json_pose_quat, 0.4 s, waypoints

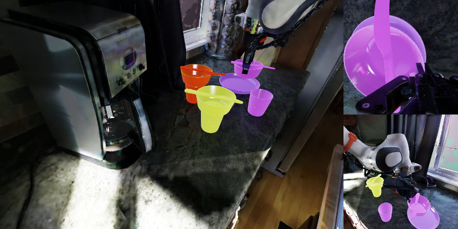R 501 -188 116, 6 -22 -97, -28 93 -23, 4. Camera 258 540 422, 52 -60 -61, -75 -67 2
{"arm": {"position": [0.501, -0.188, 0.116], "rotation": [0.011, -0.146, 0.983, -0.114], "gripper": 0.004}}

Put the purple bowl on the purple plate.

{"arm": {"position": [0.525, -0.210, 0.073], "rotation": [0.015, -0.175, 0.977, -0.119], "gripper": 0.000}}
